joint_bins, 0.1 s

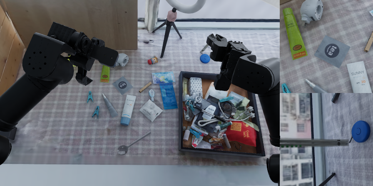R joints -46 -40 23 -88 105 -54 45, 703 -314 210, 85 -9 -52, 11 99 0, 12. L joints -70 37 -59 -93 -31 25 -93, 574 152 199, 32 -6 -95, -87 38 -32, 108. Camera 155 3 863, 42 -2 -91, -1 -100 2

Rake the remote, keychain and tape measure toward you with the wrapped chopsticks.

126 128 127 128 126 126 129 0 128 128 128 128 128 128 128 255
